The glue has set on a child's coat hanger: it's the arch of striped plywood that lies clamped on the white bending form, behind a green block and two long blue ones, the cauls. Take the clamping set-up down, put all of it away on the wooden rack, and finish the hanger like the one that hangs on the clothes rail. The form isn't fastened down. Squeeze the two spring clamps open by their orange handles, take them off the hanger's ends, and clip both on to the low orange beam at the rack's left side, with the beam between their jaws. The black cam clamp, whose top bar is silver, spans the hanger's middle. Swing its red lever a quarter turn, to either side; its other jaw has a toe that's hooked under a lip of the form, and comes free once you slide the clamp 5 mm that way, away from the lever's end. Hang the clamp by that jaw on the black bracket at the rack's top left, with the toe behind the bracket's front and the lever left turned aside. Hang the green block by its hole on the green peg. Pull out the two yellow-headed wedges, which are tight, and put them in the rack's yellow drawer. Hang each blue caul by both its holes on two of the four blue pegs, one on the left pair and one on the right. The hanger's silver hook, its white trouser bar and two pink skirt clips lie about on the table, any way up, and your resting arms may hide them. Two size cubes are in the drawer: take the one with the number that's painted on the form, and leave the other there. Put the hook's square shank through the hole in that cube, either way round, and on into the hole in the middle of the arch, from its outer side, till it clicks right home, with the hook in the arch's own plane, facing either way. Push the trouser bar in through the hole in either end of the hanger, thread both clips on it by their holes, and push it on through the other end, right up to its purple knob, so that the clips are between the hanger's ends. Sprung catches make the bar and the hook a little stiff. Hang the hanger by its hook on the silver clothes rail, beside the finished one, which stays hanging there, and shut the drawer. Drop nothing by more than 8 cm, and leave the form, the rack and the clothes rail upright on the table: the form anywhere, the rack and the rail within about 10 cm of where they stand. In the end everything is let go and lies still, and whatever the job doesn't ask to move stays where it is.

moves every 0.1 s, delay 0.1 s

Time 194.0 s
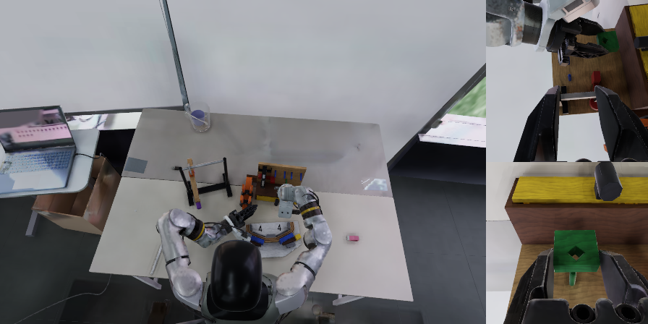C559 R537764376507587548401501512034e553718317 L508746354582501558494600507026e444710325

R499494504
R499494504
R500496503
R500497502
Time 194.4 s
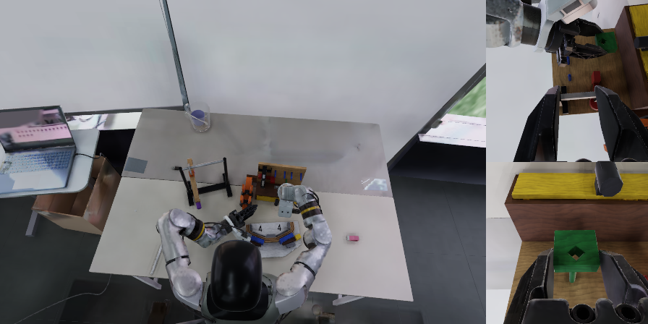C559 R537763376507587549401501512034e552718317 L508746354582501558494600507026e444710325

R500498501
hold
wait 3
R501500502499501501490
R502500503498501502490
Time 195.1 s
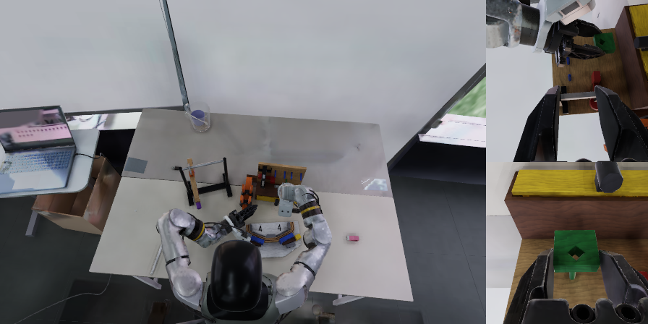C559 R536763377506587550401501512034e552717317 L508746354582501558494600507026e444710325

R503501504
R503503502
R502503503
R502502504
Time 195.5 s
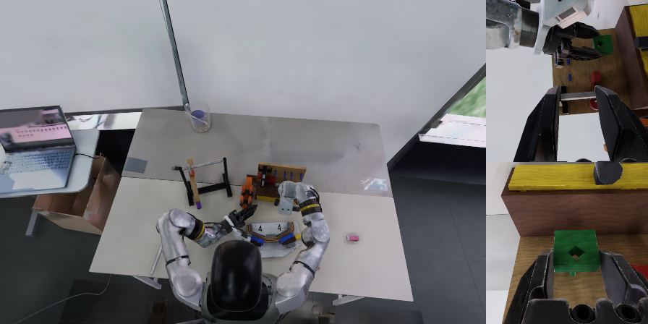C559 R537762378505587549401499513034e550716319 L508746354582501558494600507026e444710325

R502501504
R502502503
R502501503
R503501503
